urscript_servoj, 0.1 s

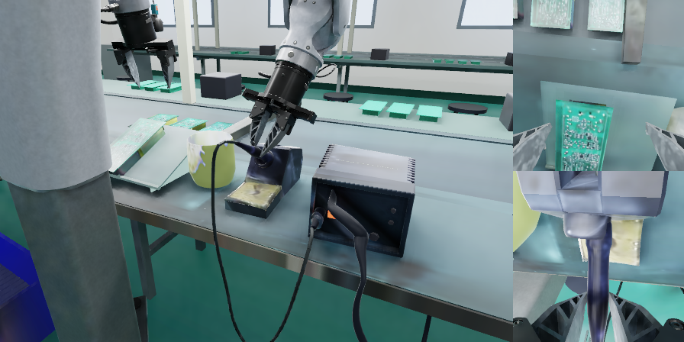R joints 40 -65 -95 -111 160 48 6, 207 -244 113, -48 21 -85, -11 -98 -18, 17. L joints -6 -49 11 -132 -168 -8 83, 287 65 192, 21 2 -98, 10 -99 0, 80. Camera -305 -493 318, 82 41 -40, 44 -90 0
servoj([0.7032, -1.1417, -1.6613, -1.9459, 2.7963, 0.8394, 0.1018]) # right
rq_move(202) # right
servoj([-0.1088, -0.8542, 0.1875, -2.3094, -2.9335, -0.1313, 1.4514]) # left
rq_move(7) # left

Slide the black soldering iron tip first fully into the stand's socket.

servoj([0.7062, -1.1433, -1.6590, -1.9428, 2.8001, 0.8238, 0.1019]) # right
rq_move(255) # right
